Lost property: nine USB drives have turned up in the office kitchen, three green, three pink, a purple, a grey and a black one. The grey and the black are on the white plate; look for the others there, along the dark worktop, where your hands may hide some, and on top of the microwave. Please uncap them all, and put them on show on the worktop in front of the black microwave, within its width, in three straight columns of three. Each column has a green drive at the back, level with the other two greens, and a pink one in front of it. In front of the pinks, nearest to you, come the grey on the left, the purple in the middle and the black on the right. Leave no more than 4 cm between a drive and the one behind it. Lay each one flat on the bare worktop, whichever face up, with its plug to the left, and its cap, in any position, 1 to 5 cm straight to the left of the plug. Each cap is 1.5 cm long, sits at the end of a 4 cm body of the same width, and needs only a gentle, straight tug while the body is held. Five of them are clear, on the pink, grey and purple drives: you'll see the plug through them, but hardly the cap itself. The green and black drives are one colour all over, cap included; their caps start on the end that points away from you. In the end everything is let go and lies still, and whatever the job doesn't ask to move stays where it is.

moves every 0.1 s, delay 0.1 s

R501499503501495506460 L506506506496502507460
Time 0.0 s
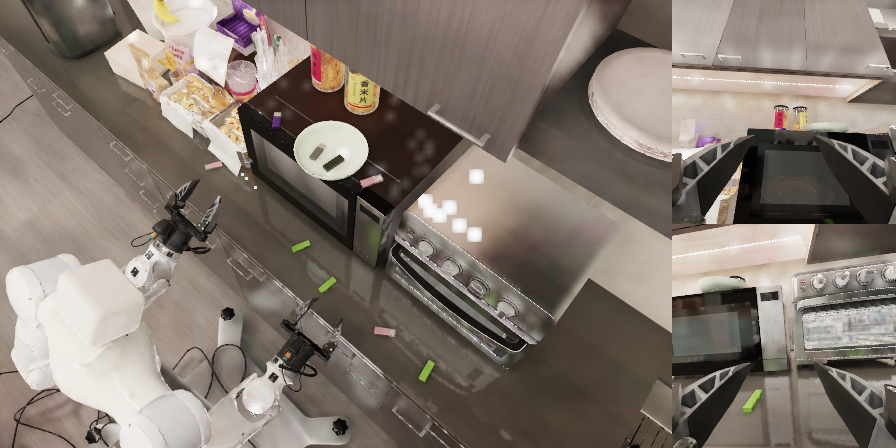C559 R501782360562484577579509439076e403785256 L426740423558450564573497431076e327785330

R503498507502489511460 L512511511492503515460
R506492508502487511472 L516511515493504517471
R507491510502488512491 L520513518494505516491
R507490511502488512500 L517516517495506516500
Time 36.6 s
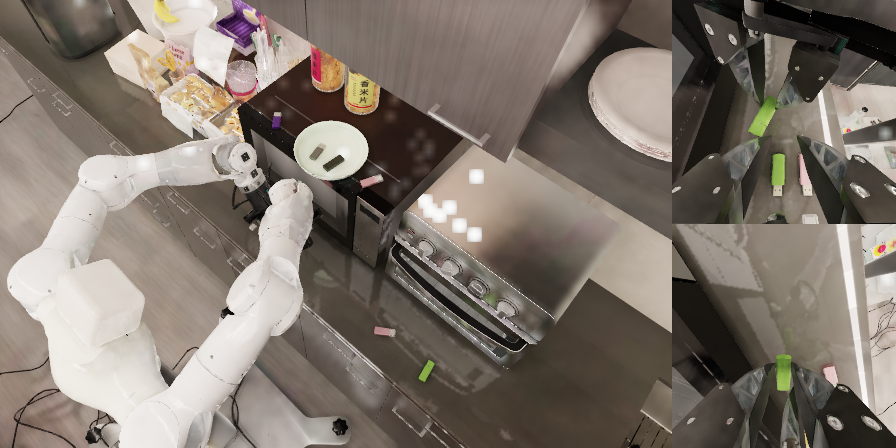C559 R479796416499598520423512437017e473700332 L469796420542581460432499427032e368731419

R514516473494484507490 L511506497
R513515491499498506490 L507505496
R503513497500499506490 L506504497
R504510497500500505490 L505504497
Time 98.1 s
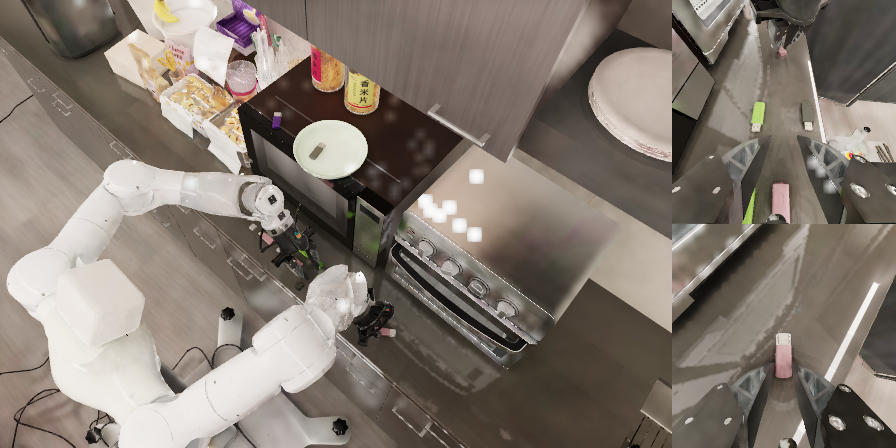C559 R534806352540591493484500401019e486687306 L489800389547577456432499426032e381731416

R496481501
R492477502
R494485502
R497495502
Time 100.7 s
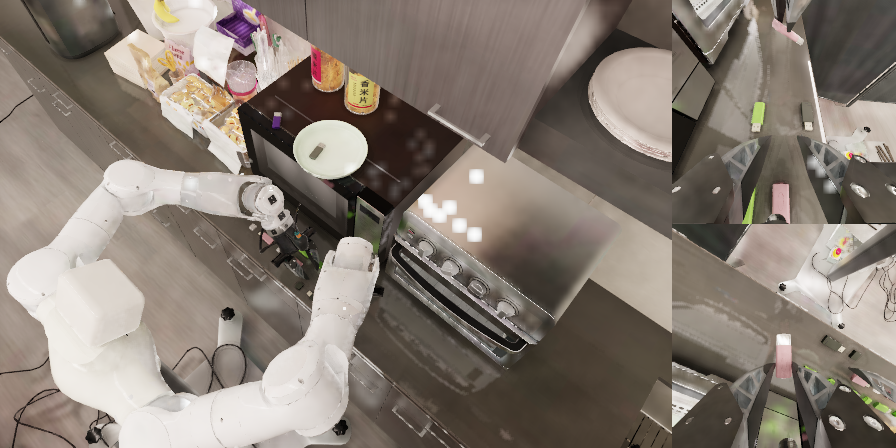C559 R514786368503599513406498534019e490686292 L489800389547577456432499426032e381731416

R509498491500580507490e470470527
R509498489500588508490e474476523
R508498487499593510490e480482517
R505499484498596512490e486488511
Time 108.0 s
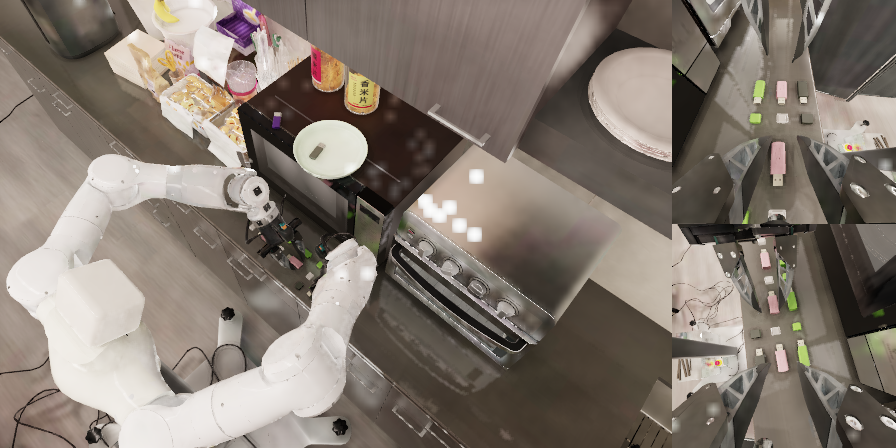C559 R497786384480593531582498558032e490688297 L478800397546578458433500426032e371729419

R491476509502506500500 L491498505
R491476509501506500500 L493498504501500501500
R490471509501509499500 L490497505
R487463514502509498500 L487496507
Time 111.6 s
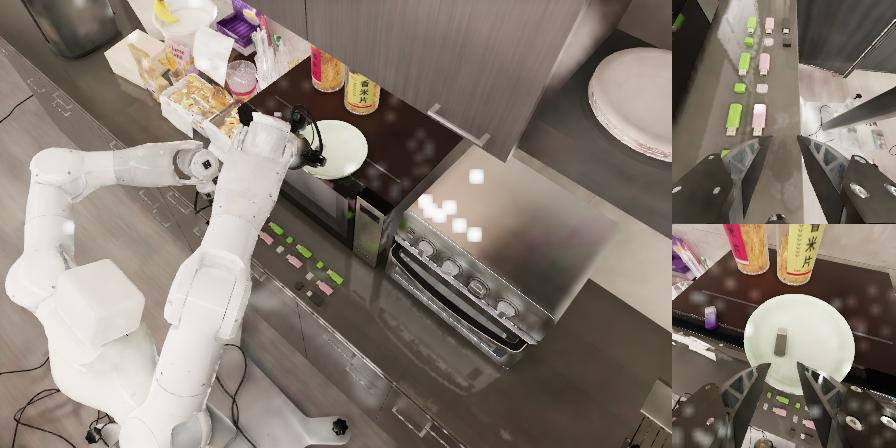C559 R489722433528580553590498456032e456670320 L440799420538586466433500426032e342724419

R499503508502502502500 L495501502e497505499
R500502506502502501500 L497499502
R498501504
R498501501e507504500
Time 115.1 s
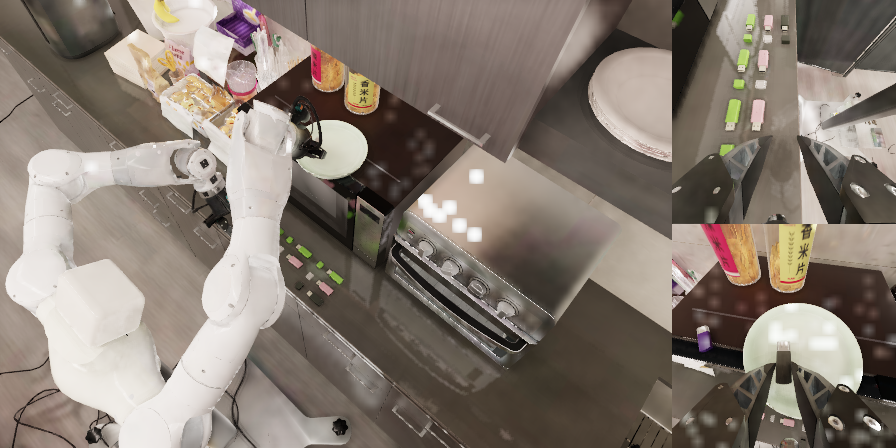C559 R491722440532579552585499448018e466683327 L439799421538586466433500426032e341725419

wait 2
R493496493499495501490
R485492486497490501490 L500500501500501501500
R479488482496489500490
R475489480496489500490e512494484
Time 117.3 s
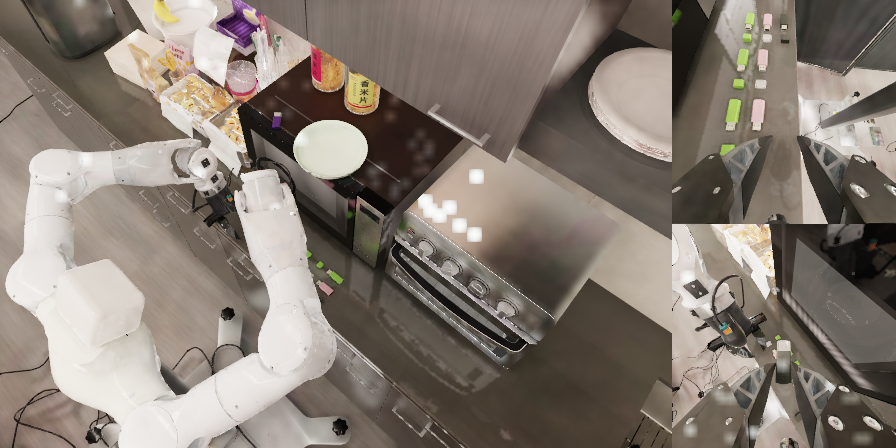C559 R459756417486586548597501526018e488694309 L439799421537587466432500426032e342725419

R493535494500488501490
R491535495500489502490
R492535495500489502490e500505504
R492535495501488502490e499504505
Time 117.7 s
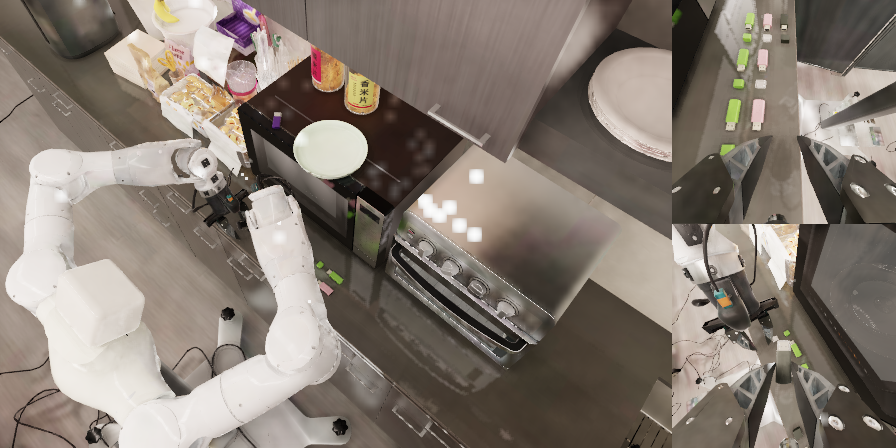C559 R455769416476585547591503542018e490699310 L439799421537587466432500426032e342725419

R494535494501489501490
R493535494501489501490
R492536495501489501490
R492535496502489502490
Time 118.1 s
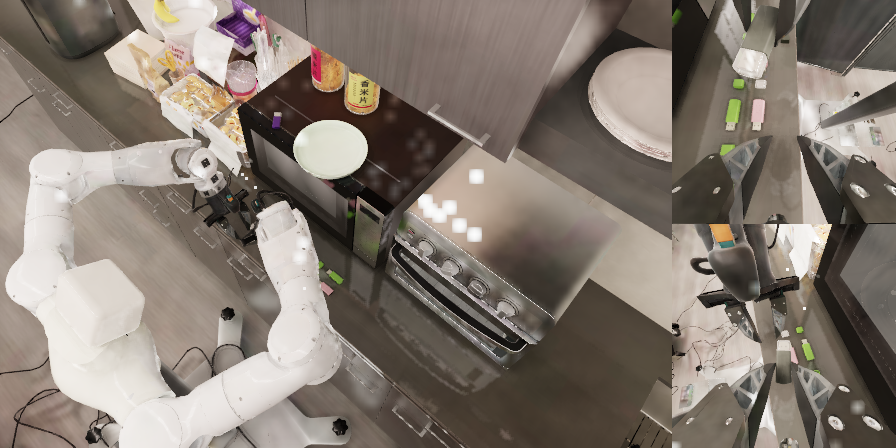C559 R452783414467583545582501557018e490703312 L439799421537587466432500426032e342725419

R492535496502489502490
R493533496502490502490
R495521497501494501490e502517503
R497518498501495501490e502516502
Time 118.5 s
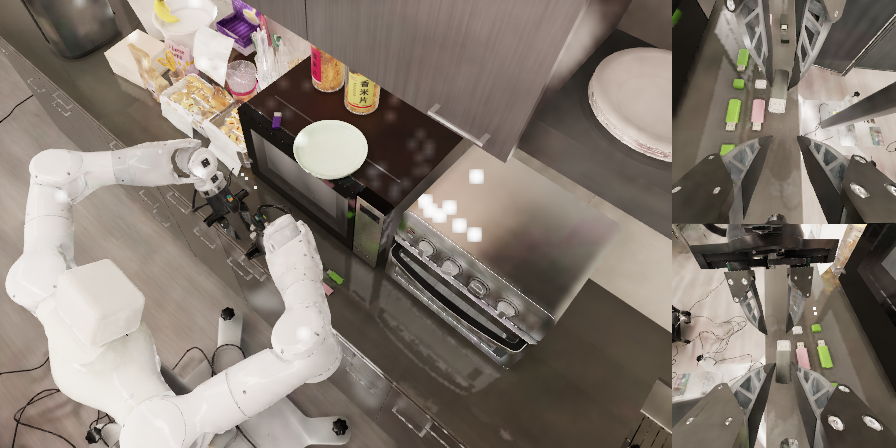C559 R450795413460581542574501568018e491710314 L439799421537587466432500426032e342725419

R494515501502494502490
R495517500501495501490
R496514499501496501490
R498509499
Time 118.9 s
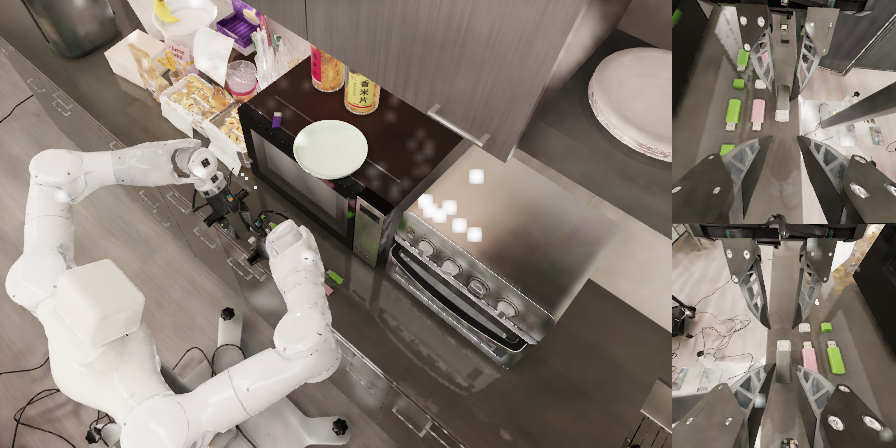C559 R447800414455579542568500573018e491714316 L439799421537587466432500426032e342725419

R498508500
R496507502
R496508502
R498508502
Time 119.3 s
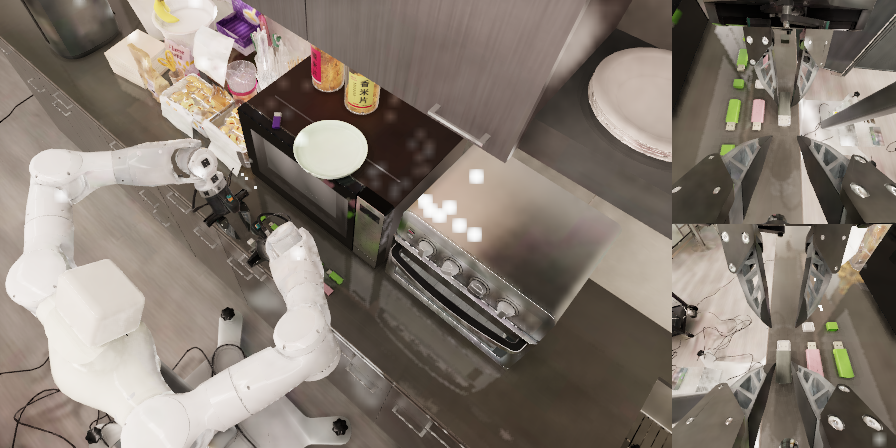C559 R446803414455579542568500573018e490716317 L439799421537587466432500426032e342725419

R498508502
R498507502
R498504501
R500502500
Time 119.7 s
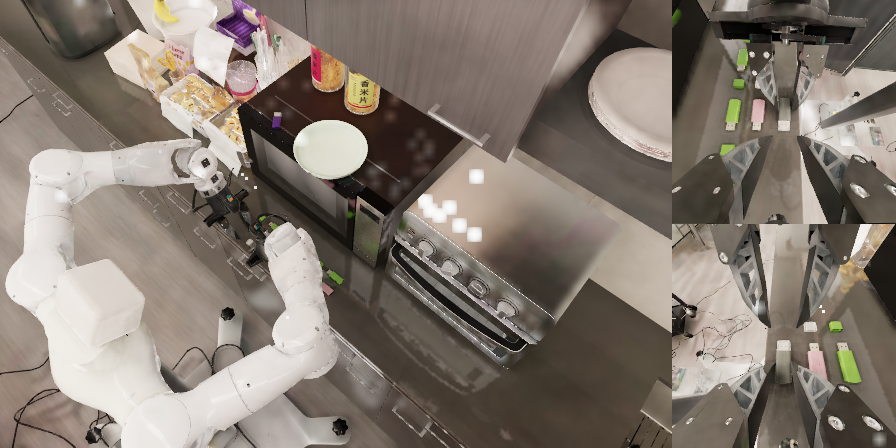C559 R445805415455579542568500573018e489717318 L439799421537587466432500426032e342725419

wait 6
L505508495
R501500501 L510516491
L508516490
L505511495
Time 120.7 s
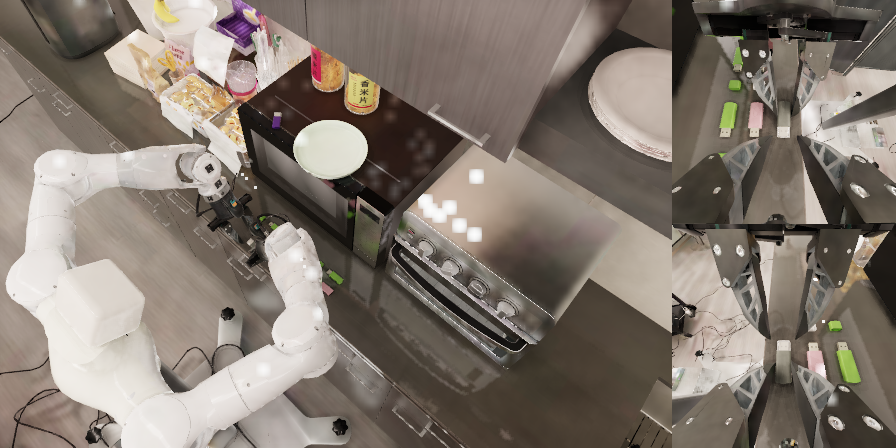C559 R446805416455579542568500573018e489717318 L442804418537587466432500427032e344726419

L503507498
L502506498
L501503499500499500467
L501501499500499500467
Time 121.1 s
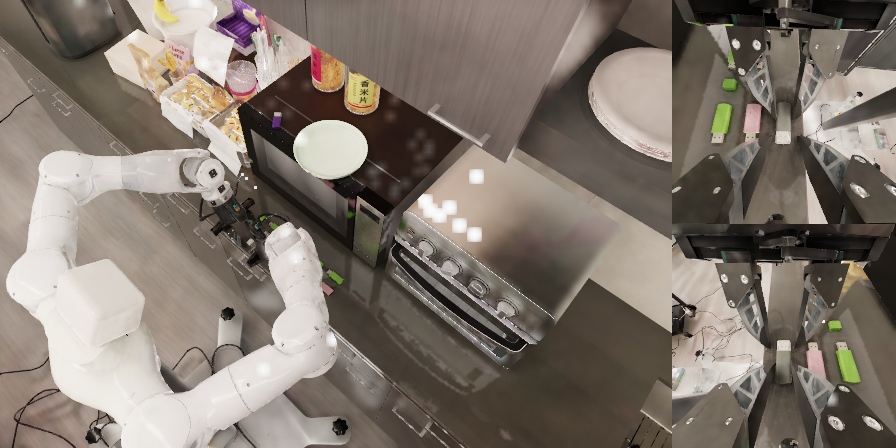C559 R446805415455579541568500573018e489717318 L443806418537587467433500426018e345727419

L500500499500500500483
L500500499500500500483
L500500499500500500483
L494500503
L490500507
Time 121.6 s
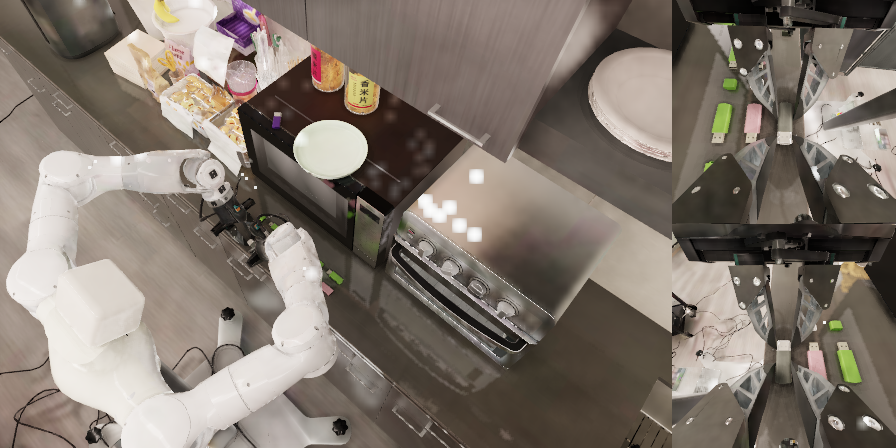C559 R445805415455579541568500574018e489717318 L442806418537587467433501426017e345727419

L490500507
R502501501 L493500506
R501502501 L493501506
L494501507
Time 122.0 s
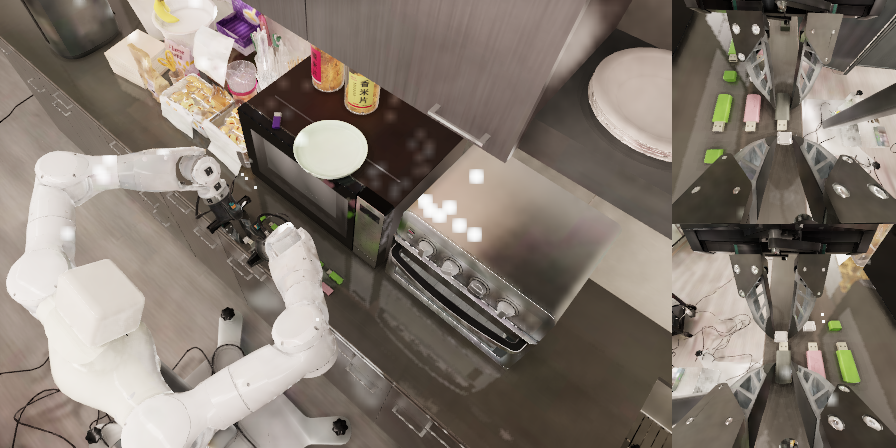C559 R446805416455579542568500573018e489718318 L439806421537587466432500426017e343727419

R499502499 L494501506
L494500505
R499502500 L494500506
L496500505
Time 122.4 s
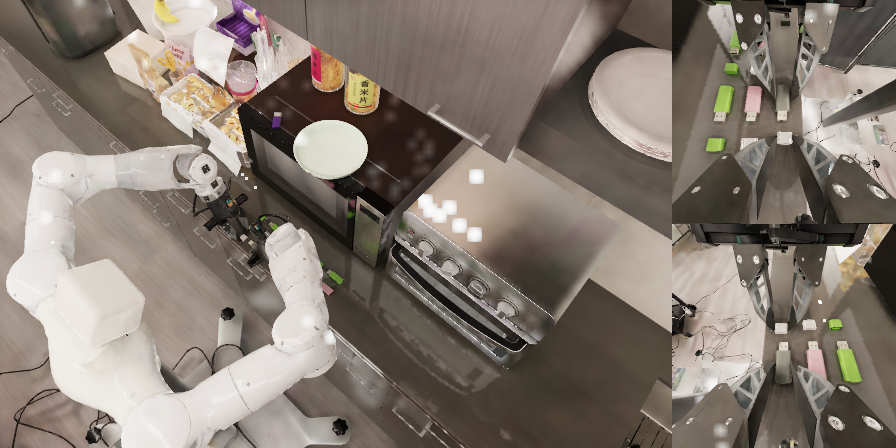C559 R446806415455579542568500573018e489718319 L437807423537587466432500426017e342727419

L498500503
hold
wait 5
R500500499500499500516 L500500500500500500516
R500500499500499500516 L500500500500500500516
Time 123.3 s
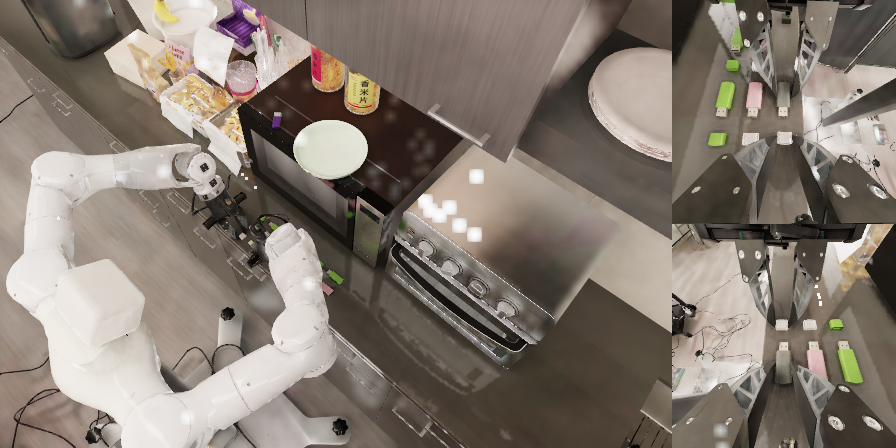C559 R446806415455579541568500574020e489718319 L436807423537587467433500426019e341727418

R500500500500500500512 L500500500500500500512
hold
hold
hold
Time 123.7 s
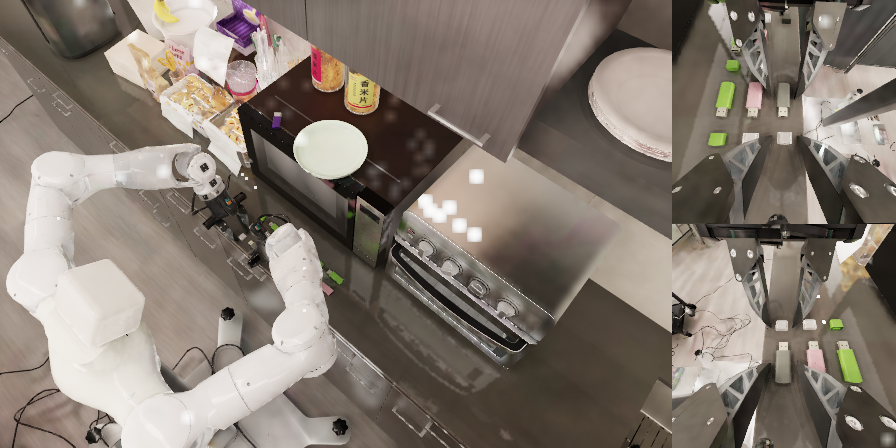C559 R446806415455579542568500574032e490717318 L436807423537587467433500426032e340726418

hold
R504490496 L495490504
R508480493500502500500 L491480507
R509469499500506499500 L494483507
R504463505501508499500 L498490503
R501464507502507499500 L499494501
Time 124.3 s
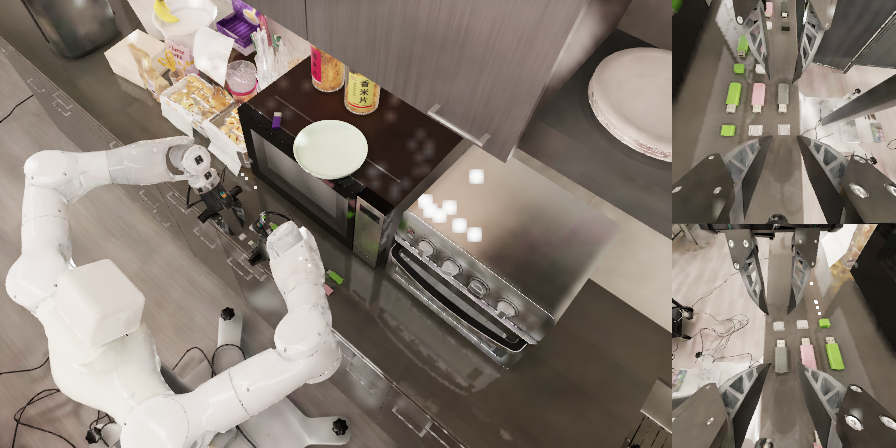C559 R449796415459580544573500568032e491713314 L433801426537587466433500426032e339725418

R501465508501507499500 L500495502
R500464510501508500500e502493494 L500496501
R500461512502508500500e502494495 L500496502
R499474508501505500500 L500497501
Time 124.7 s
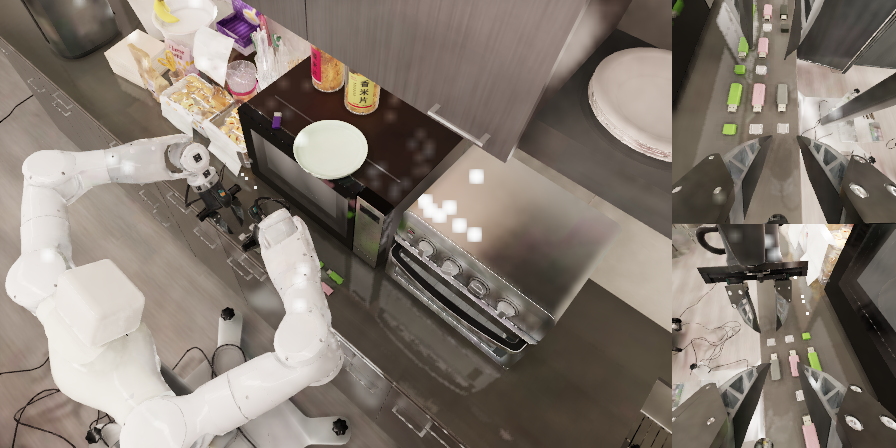C559 R450783418465580549581499559032e492708312 L433800426537587466432500426032e338724418

R498474508501504500500 L500497501
R499469510501506500500 L500496501
R499461513503507499500 L500496501
R499474508502505499500 L501497501
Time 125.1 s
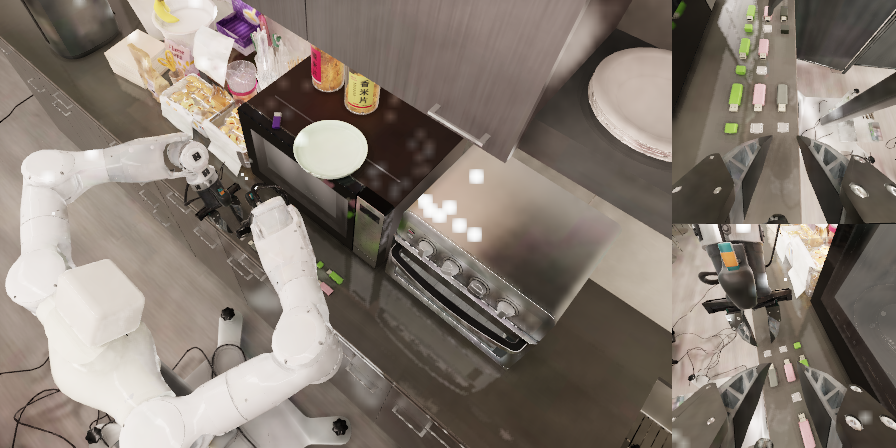C559 R450771422470579553586497552032e491705312 L433799426537587467433500426032e338724418

R498474507502505500500 L500497501
R499469509501507500500 L500496501
R498461513502507500500 L500496501
R499474509502504500500 L501497500
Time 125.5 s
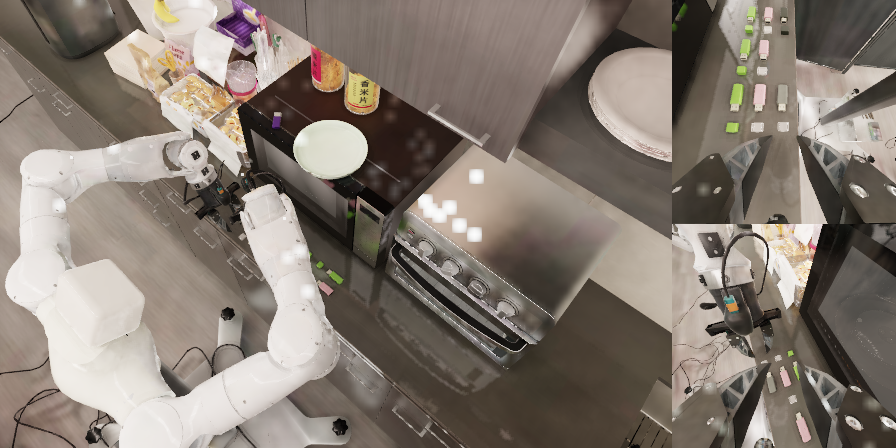C559 R449760425476579557590497543032e489701312 L432798427537587467433500426032e337724418

R501475510502505500500 L501497501
R502470512502507500500e489480503 L500496501
R500461515503507500500e486474504 L500496501
R503475509502505499500 L500497501
